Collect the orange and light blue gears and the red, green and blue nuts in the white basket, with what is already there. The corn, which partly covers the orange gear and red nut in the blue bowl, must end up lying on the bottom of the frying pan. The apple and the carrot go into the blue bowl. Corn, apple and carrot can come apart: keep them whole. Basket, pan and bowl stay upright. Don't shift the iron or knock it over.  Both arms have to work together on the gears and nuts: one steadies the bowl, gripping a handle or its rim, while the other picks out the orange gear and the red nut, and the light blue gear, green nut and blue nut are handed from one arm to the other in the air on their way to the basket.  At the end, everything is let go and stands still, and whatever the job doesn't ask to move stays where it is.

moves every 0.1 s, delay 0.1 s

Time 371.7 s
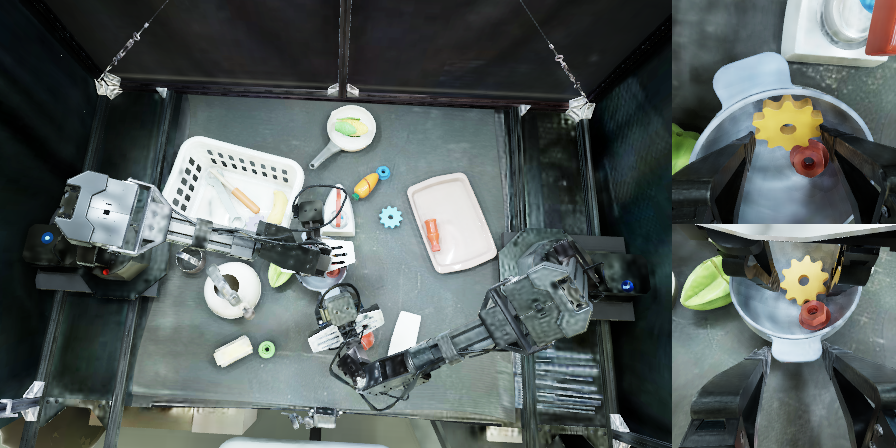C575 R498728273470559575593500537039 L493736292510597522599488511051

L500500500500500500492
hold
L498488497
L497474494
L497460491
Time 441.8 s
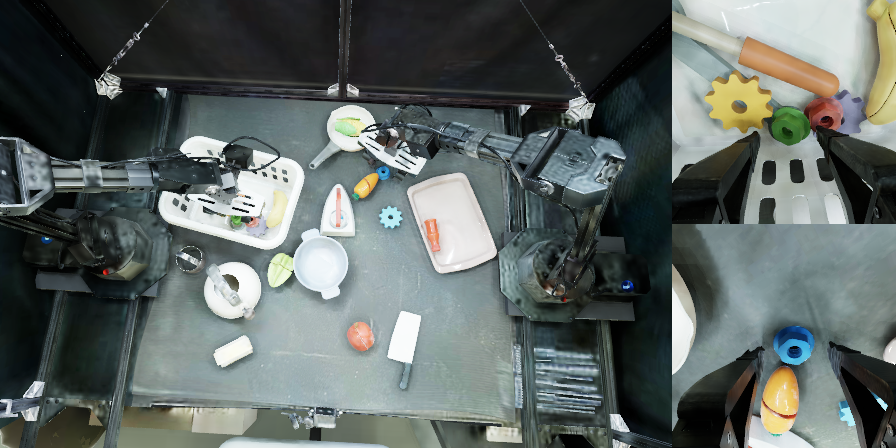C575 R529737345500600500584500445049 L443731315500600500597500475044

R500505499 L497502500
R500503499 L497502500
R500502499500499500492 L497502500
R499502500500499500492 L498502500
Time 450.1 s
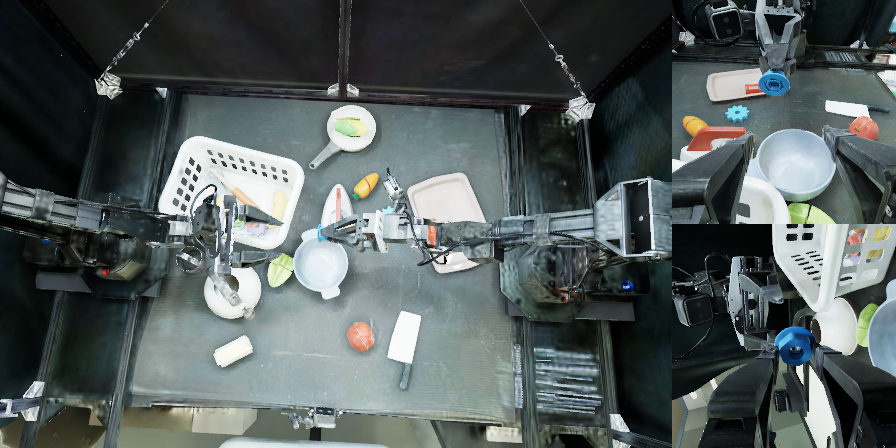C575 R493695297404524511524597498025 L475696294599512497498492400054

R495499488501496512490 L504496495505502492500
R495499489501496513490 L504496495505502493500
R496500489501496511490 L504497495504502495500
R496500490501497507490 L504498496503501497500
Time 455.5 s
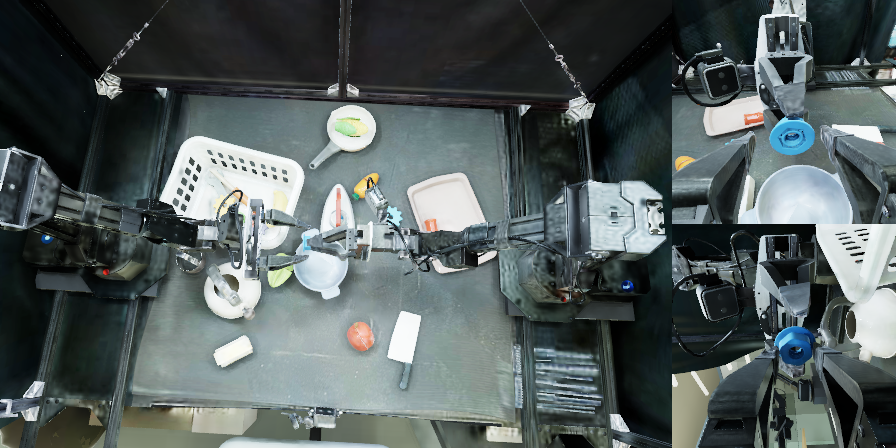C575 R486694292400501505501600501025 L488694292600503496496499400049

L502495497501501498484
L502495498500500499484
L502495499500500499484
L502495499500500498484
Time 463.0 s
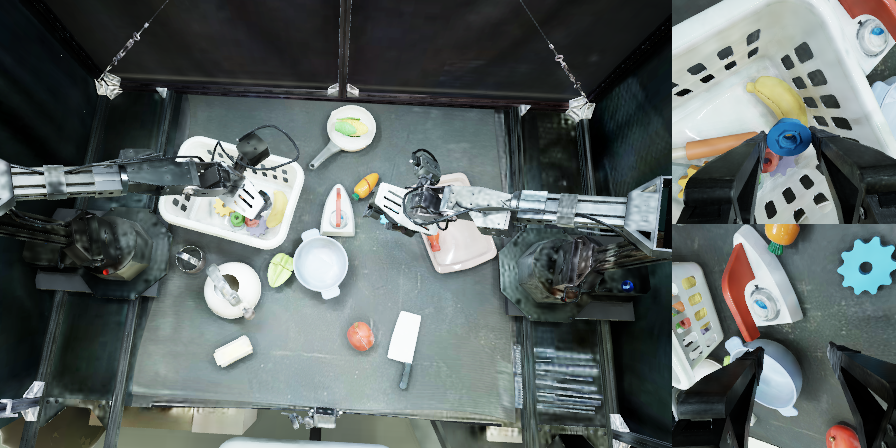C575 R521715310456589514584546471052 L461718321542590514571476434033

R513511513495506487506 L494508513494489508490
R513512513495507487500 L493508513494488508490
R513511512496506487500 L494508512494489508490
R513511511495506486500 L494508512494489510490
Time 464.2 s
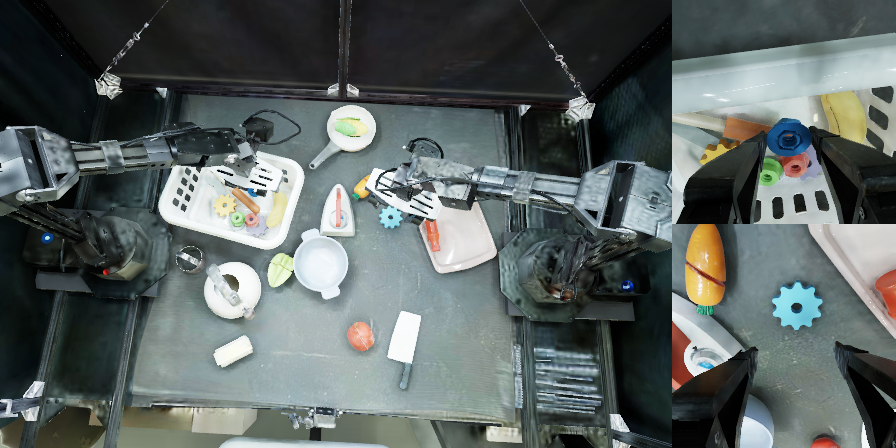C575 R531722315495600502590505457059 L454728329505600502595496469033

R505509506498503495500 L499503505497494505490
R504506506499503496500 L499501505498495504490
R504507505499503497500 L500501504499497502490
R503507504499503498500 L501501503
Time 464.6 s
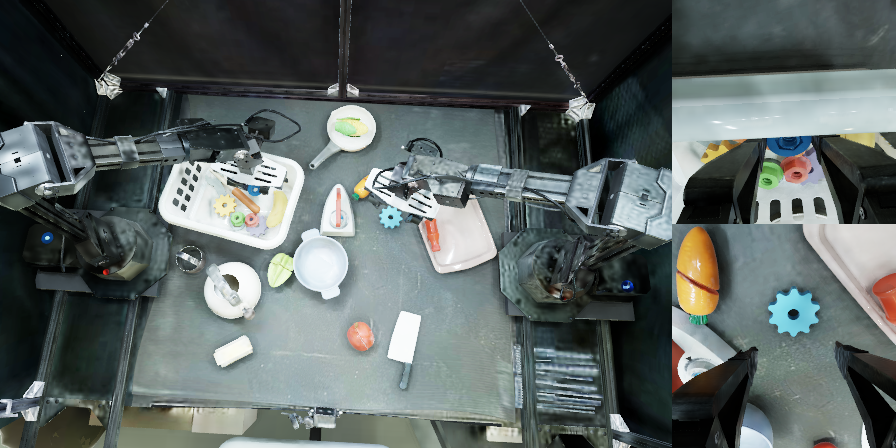C575 R532724316498600500590502456059 L454730330499600499597501475033

R503507504499503498500 L501501504
R503507504500503498500 L501502503
R504508503500502498500 L500502503
R504509503500502498500 L500503503
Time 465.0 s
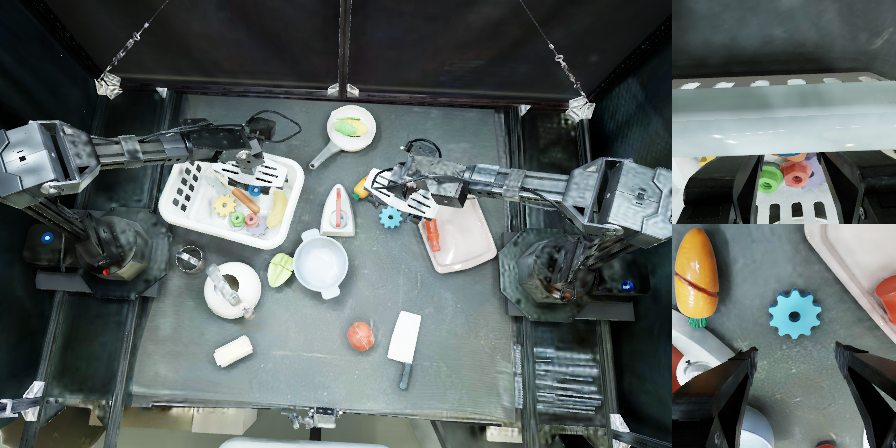C575 R531725316498600500590502456059 L454731330498600499597501475033

R505509503499502498500 L499504502
R506510502499502497500 L498503501
R507510502499503497500 L498503500
R507510502499503497500 L497504501
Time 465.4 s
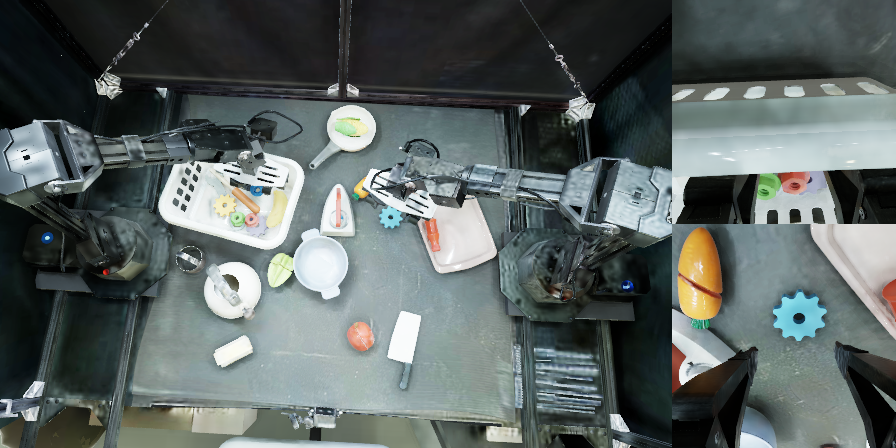C575 R531726316498600501590503456059 L454732331499600499597501475033

R507511502499503497500 L497504501
R507510502499502497500 L497504501
R507509502499502497500 L497502501500499500514
R507507502499503497500 L497501501500499500513
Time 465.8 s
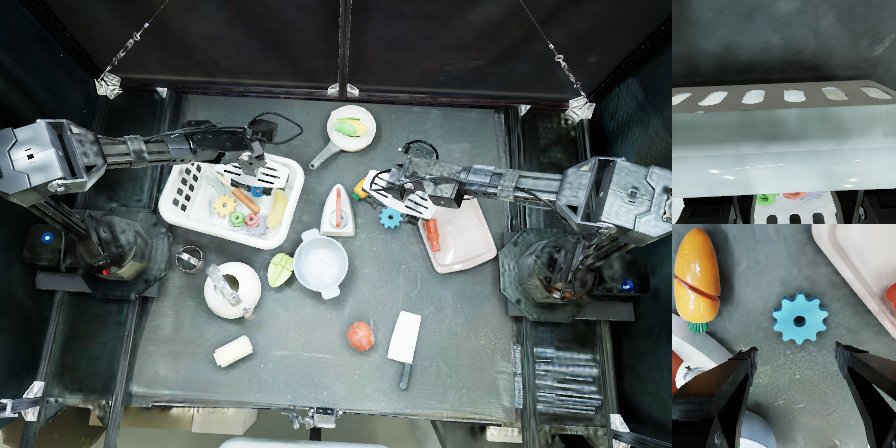C575 R530728317498600501590502456059 L455734331499600499597501475034

R507506502499503497500 L496500500500499501509
R508506502499503497500 L497500500
R507506502500502497500 L497500500
R507506502500502497500 L497499500
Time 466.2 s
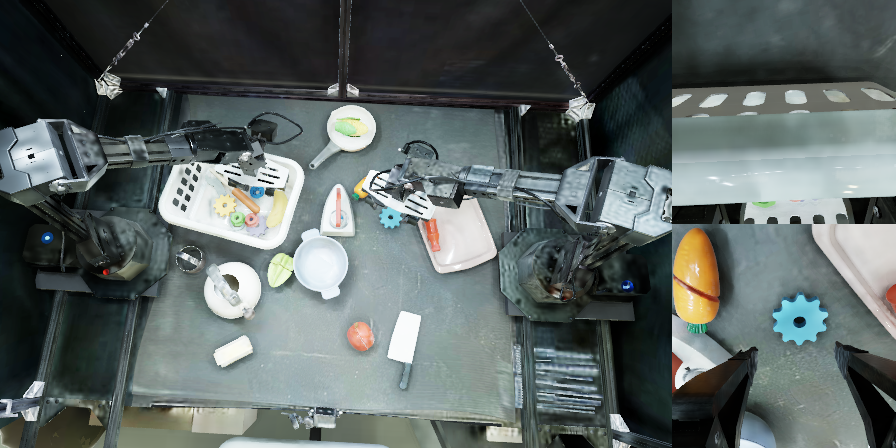C575 R530728317498600501590502456059 L454734331499600499597501475044

R507506501499503497500 L497499500
R508506502499503497500 L498499500
R507506501499503497500 L498499500
R507506501499503497500 L497499500
R507506501499503497500 L497499500
R507506501499503497500 L498498500
R507506501499503497500 L497499500
R507506501499502497500 L497499500
R507506501499503497500 L498498501
R507505501499502498500 L498499500
R507506501499502497500 L498498500
R507505501499503497500 L498498501
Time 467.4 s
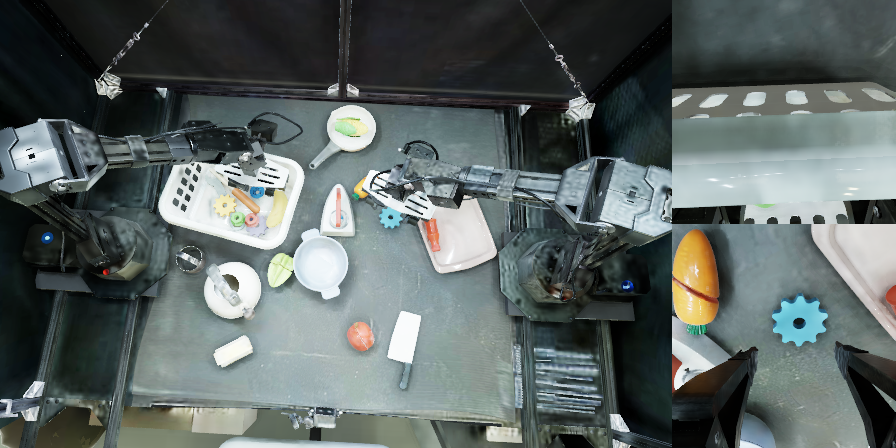C575 R531728317498600501590502456059 L454734331499600499597501475044

R507505501499502497500 L498499500
R506504502499502498500 L497499500
R506504502499503498500 L498499500
R507505502499503497500 L498499500
R507504502500503497500 L497499500
R507505502499502497500 L497499500
R507505502499502498500 L497499500
R507505501499502498500 L498498500
R506504502499503497500 L498498501
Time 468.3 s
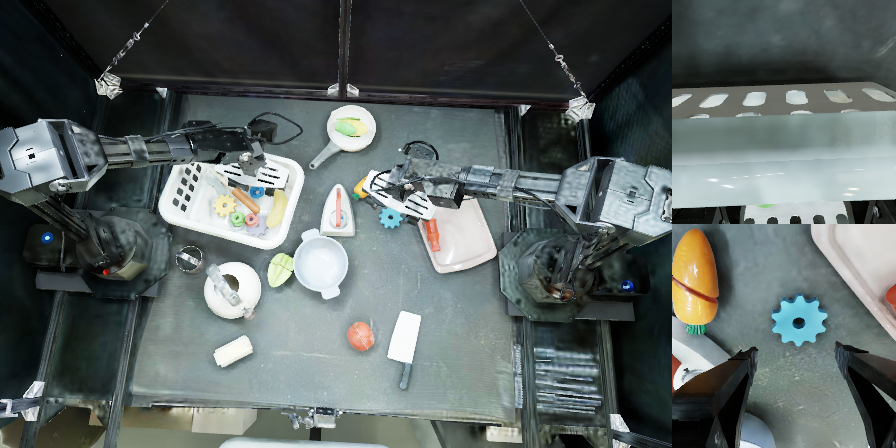C575 R531728316498600501590502456059 L454734331499600499597501475044

R507504502499503497500 L497499500
R506504502500503498500 L497499500
R505504503500502498500 L498498501
R505504502500502498500 L497499500
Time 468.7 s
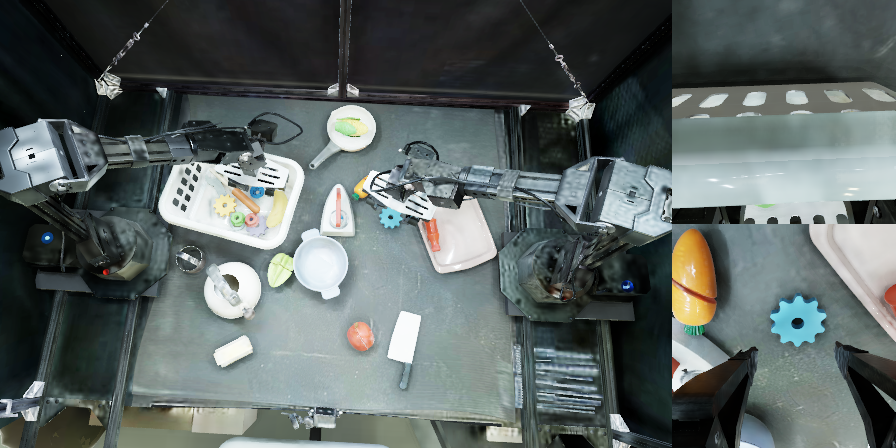C575 R531728316498600501590502456059 L454734331499600499597501475044

R507504502499503497500 L497499500
R507504502499502497500 L498499500
R507506502499502498500 L498498500
R506508502499502498500 L497499500
R506510502499502498500 L497499501
R508511502499502497500 L497499500
R509511502499502497500 L497499500
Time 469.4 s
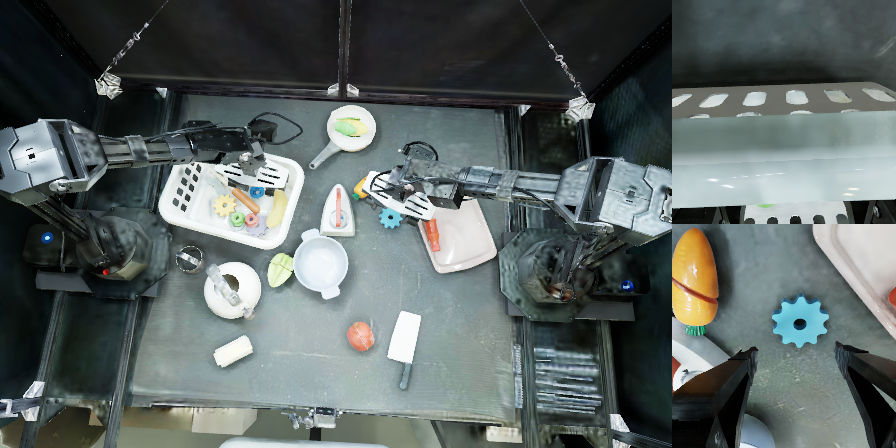C575 R531729317497600501590503456059 L454734331499600499597501475044

R508511502499502497500 L498498500
R508511502499502497500 L498498500
R508511503499502497500 L497499500
R508510503499502497500 L498499500
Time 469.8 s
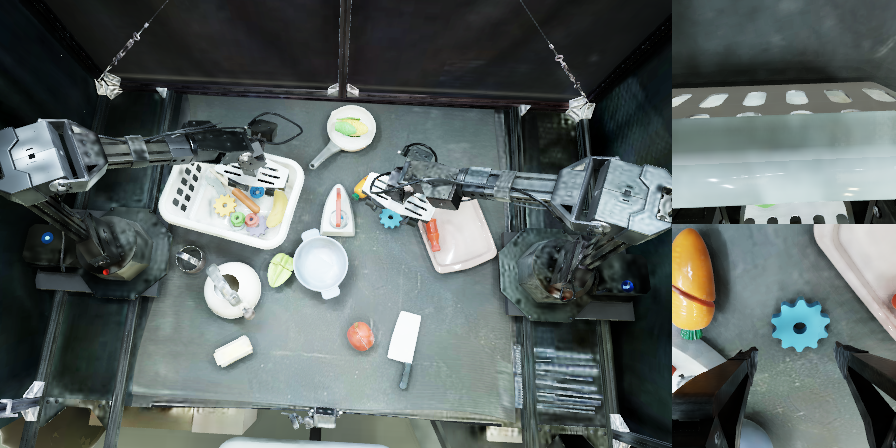C575 R531731316497600501590503456059 L454734331499600499597501475044

R508511502499502497500 L498498501
R509512502499502497500 L497499500
R508511502499502497500 L497499500
R508510502499503497500 L498498501
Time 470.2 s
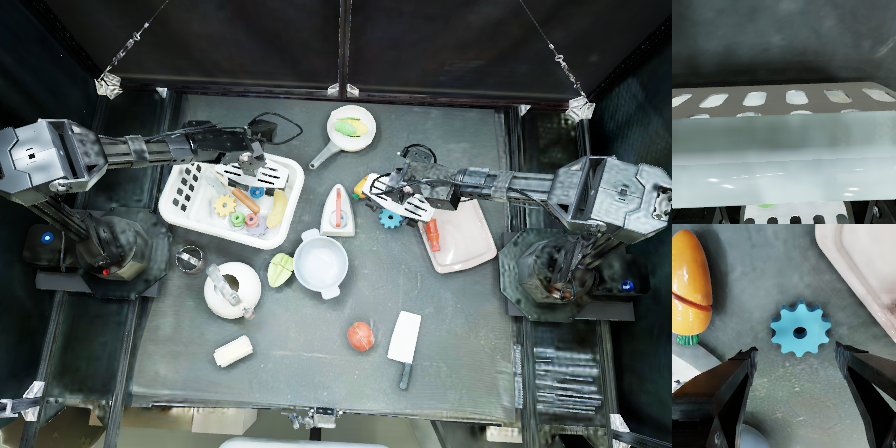C575 R531733317498600501590502457059 L454734331499600499597501475044

R507507502499503497500 L498498500
R508506502499503497500 L497499500
R508506502499503497500 L498498501
R508506502499502497500 L498499500
R508506502499502497500 L497499500
R508506502499503497500 L497499500
R508506502499503497500 L497499500
R508506502499503497500 L498498500
R508506502499503497500 L497499500
R508506502499503497500 L498498501
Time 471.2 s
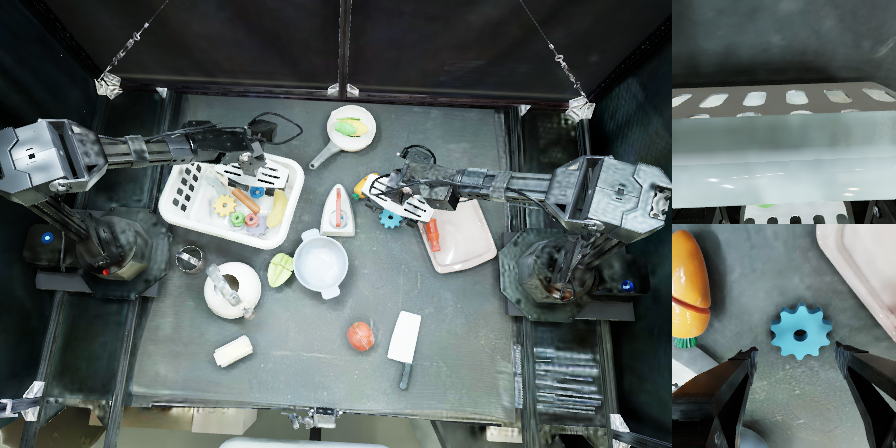C575 R531734317498600501590502457059 L454734331499600499597501475044

R506504501 L497499500
R505503501 L497499500
R505503501 L498498501
R505504501 L498498501
R505503501 L497499500
R505503501 L498499501
R505503501 L498498501
R505503501 L497499500
R505503501 L498499500
R504502502 L497499500
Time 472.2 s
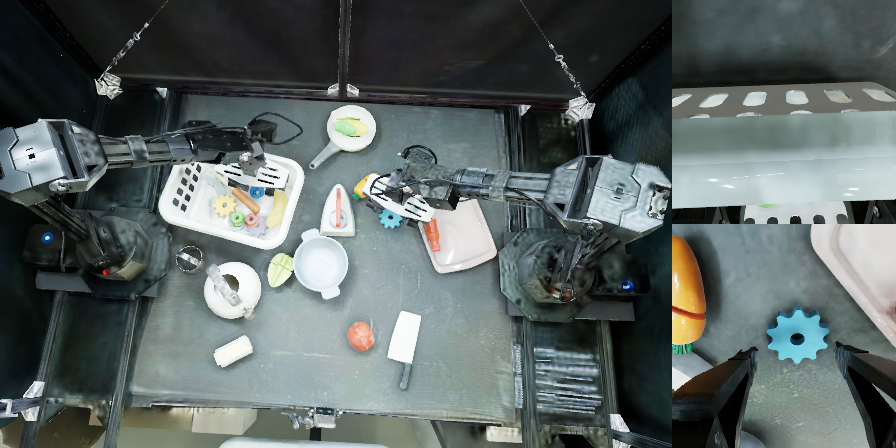C575 R532734317499600500590501455059 L454734331499600499597501475044

R503502501 L497499500
R501502500 L497499500
L497499500
L497499500
L498498500
L498498501
hold
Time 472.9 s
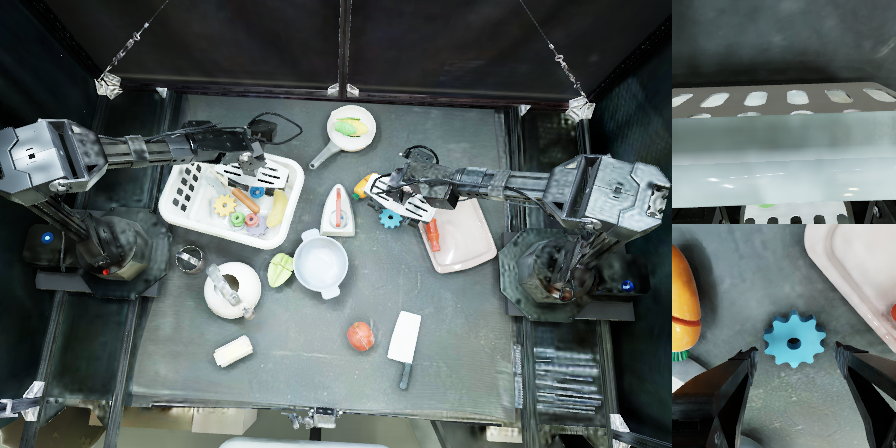C575 R532735317500600500589500454059 L454734331498600499597501476044

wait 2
R500501501 L499498501
R501503500
R500505500
R499505501
R499505501
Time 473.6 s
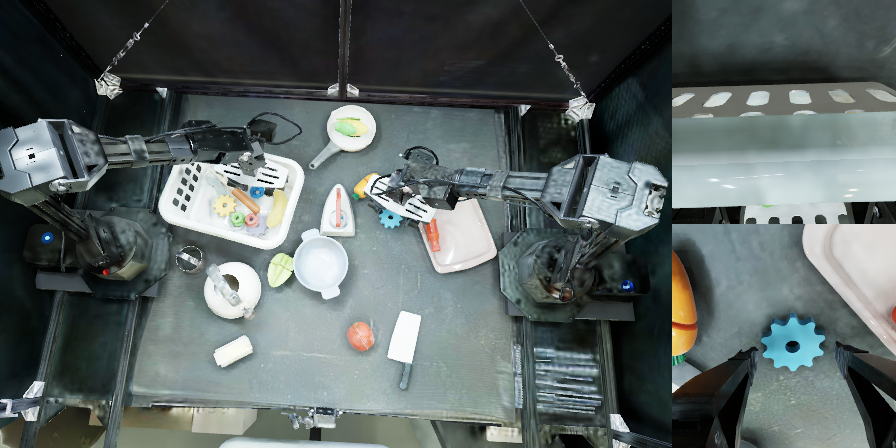C575 R533736317501600500589499454059 L454734331498600499597502476044

R499505500
R499504500
R500504500
R500504500
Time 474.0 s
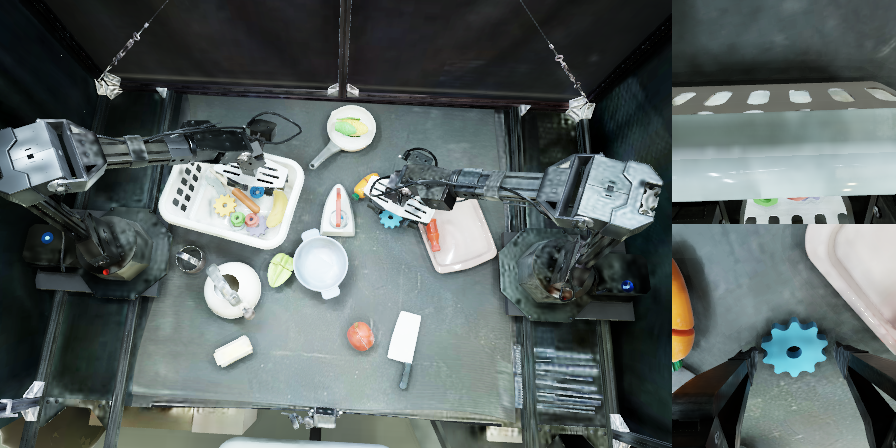C575 R533738317501600500589499454059 L454734331498600499597501476044

R499503500
hold
R500501500500500500492
R499501500500499500492
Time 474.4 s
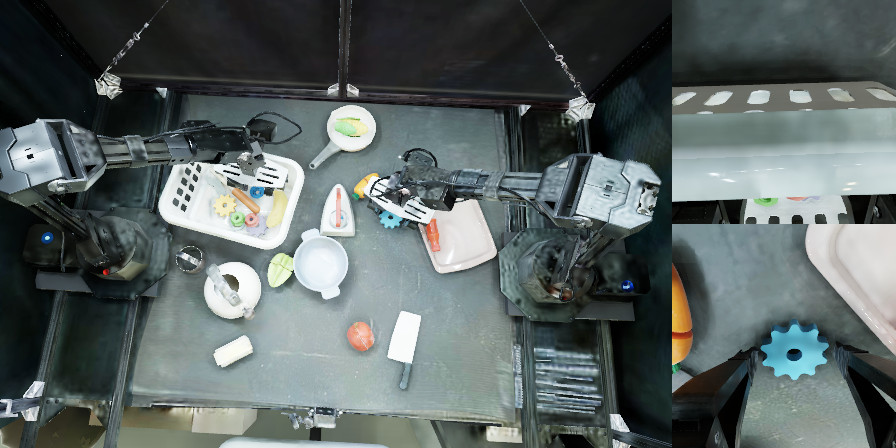C575 R533738317500600500589500454058 L454734331498600499597501476044

R500501500500500500484
R500501499500500500484
R500500500500499500484
R500500500500499500492
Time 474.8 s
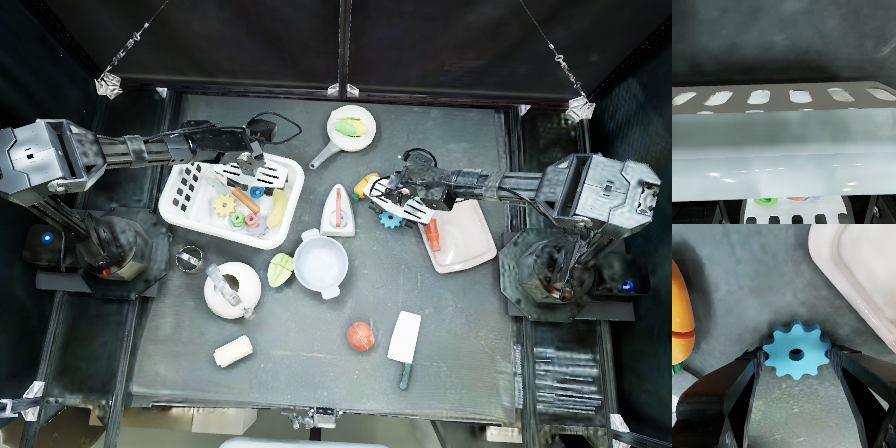C575 R532738317500600500589500454051 L454734331498600499597501476044

R501501499500500500492
R501501500500500500492
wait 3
R497488498501499501490 L501489500
R494476496501498502490 L500478500
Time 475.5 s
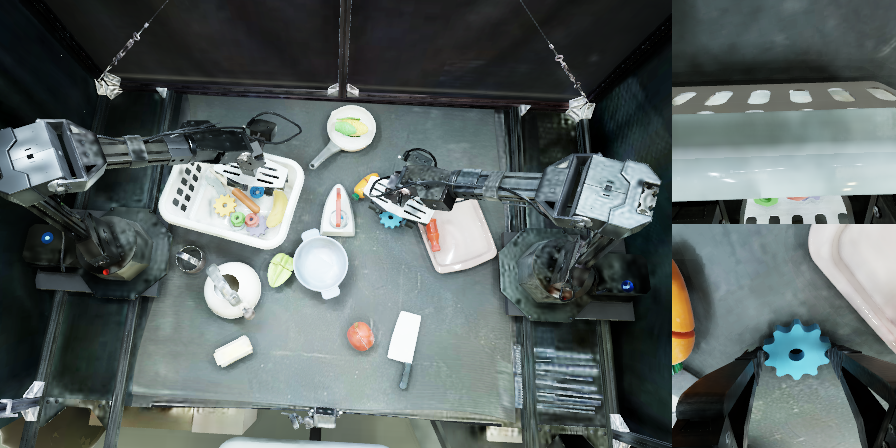C575 R532738317500600500589500454051 L453734331498600499597502476044

R480466486503496507490 L502466500
R463459477504493513490 L504458501
R455457472505492516490 L505457499501501498500
R455457472505492517490 L506459497501502498500
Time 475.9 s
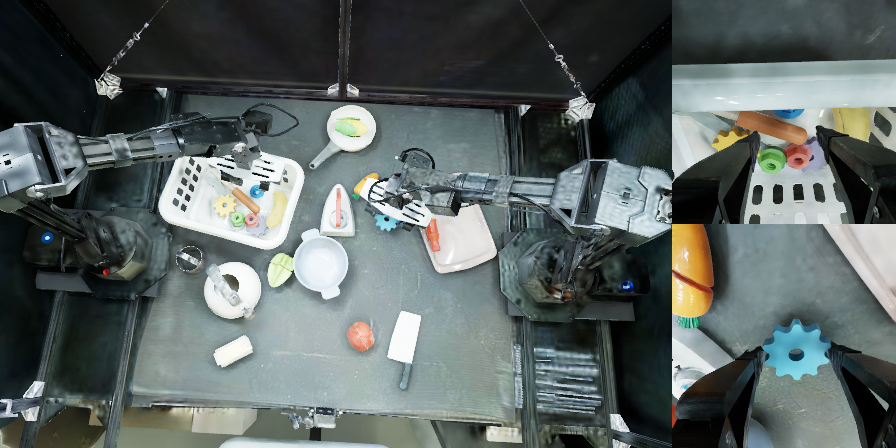C575 R527730313494600502591507458051 L453723330497600499597502476044

R460460477504493517490 L511466489503507494500
R465463480503494517490 L515472481504512491500
R472470486503497518490 L517478479506516488500
R477474488503498519490 L515485481507517487500
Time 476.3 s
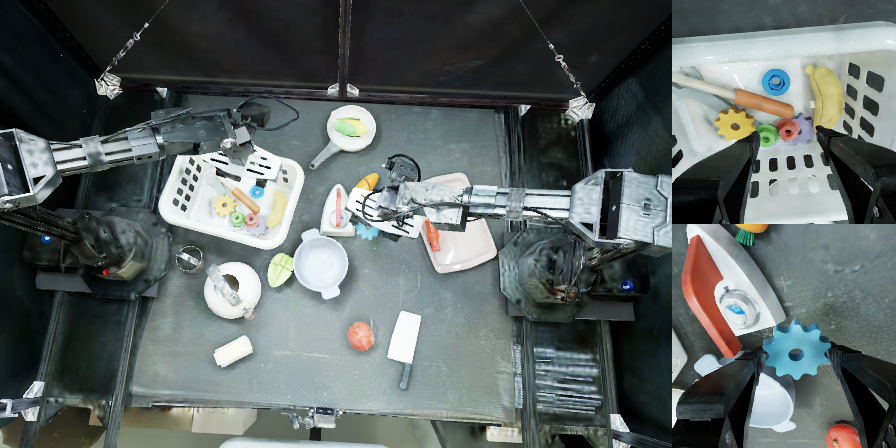C575 R516720306477597506591524465051 L455711327505600503595496469044

R482479489503498518490 L511490484507517487500
R484481488502498517490 L511492484507517487500
R485482489501499517490 L511492484507516488500
R486483489501499516490 L511493483507515488500
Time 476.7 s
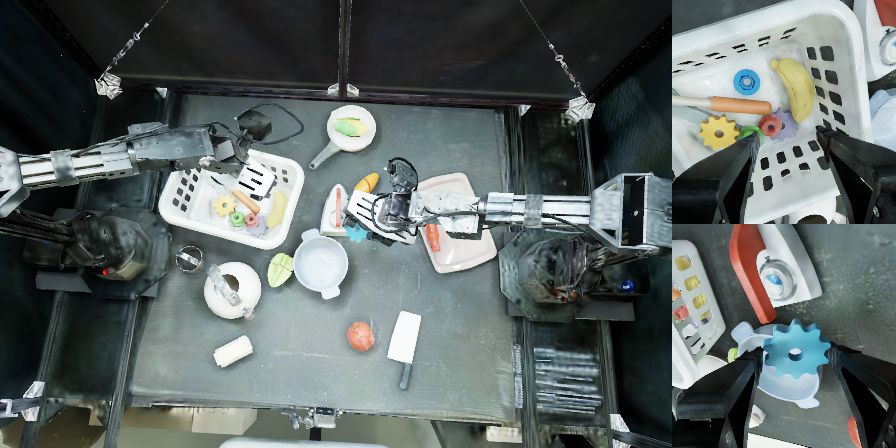C575 R510715304458590509584543467051 L459707322522597508586485451044

R488485490501498513490 L509495486506512490500
R488485490501498513490 L509496487506512491500
R488485490501498514490 L510496486507513490500
R489486491501498513490 L509497487506512491500
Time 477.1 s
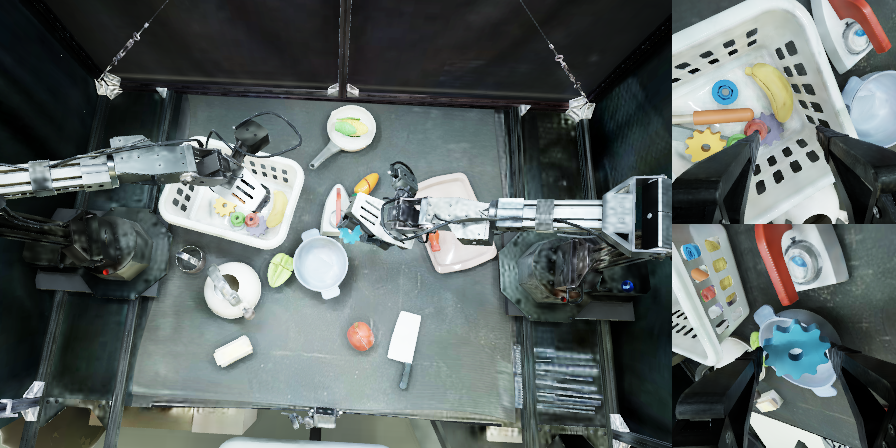C575 R507711302445583510577555467050 L461704318536593511575478438044

R489485490501498513490 L509497486507512491500
R488483490501497514490 L510497485507513490500
R489484490500497513490 L510498486506512491500
R489485490501497513490 L510498486507512491500
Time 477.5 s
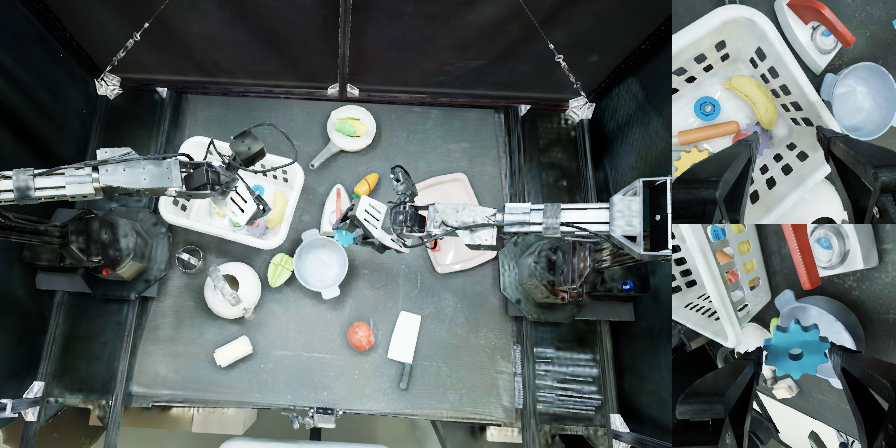C575 R503709300434574511568566468050 L463702314549586512563474427044

R488485490501498514490 L510498485508513490500
R489485490501497512490 L510498485507512491500
R490485488501497513490 L510497485507512490500
R489484489502497514490 L511497485508513489500
